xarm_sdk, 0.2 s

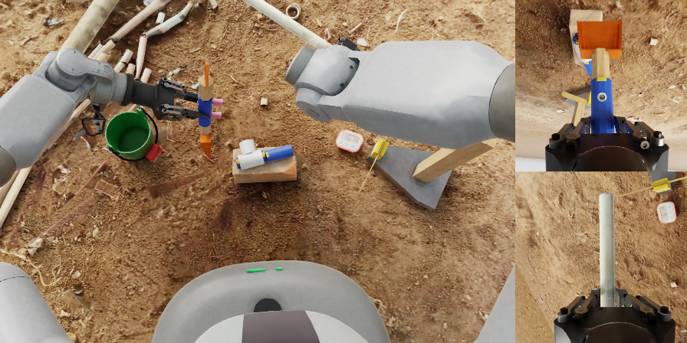R 591 -145 466, 58 -23 -78, -61 51 -60, 21. L 549 138 316, -2 -84 -54, 99 4 -10, 32. Camera 148 25 1255, 26 0 -97, -2 -100 0
right.set_servo_cartesian([591.4, -145.1, 466.5, -142.4, 9.0, -123.0])
right.set_gripper_position(185)
left.set_servo_cartesian([548.9, 138.2, 316.1, -169.1, 56.9, 101.5])
left.set_gripper_position(280)

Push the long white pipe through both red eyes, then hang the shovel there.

right.set_servo_cartesian([571.2, -149.3, 469.6, -139.5, 6.8, -121.6])
right.set_gripper_position(0)
left.set_servo_cartesian([548.6, 138.2, 316.1, -168.9, 56.9, 101.7])
left.set_gripper_position(0)
